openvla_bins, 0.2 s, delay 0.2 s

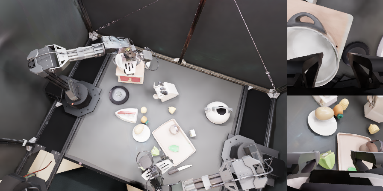R 57 286 922, -8 -48 88, 79 -56 -23, 56. L -80 -142 997, 0 31 95, 15 94 -30, 46. Camera 1064, 1 -30 -95

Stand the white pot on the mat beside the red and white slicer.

128 128 128 128 128 128 255 128 128 128 128 129 128 2
